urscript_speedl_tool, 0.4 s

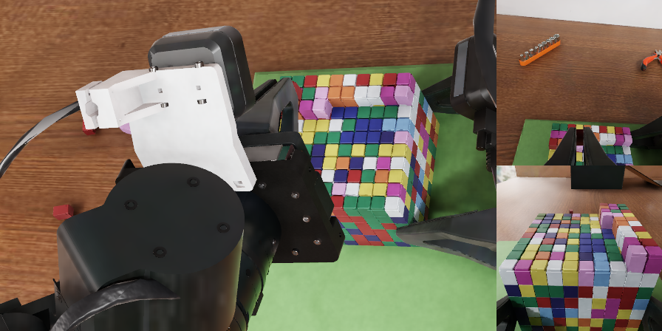R -151 670 336, -98 14 17, 17 0 99, 81. L -210 577 344, 18 36 91, 98 -9 -16, 6. Camera 698, -33 83 44, 93 37 0

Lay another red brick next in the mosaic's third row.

speedl(in_tool([0.000, 0.000, 0.000, 0.00, 0.00, 0.00]), a=5) # right
rq_move(44) # right
speedl(in_tool([-0.011, 0.035, 0.009, -0.05, 0.11, 0.02]), a=5) # left
rq_move(246) # left
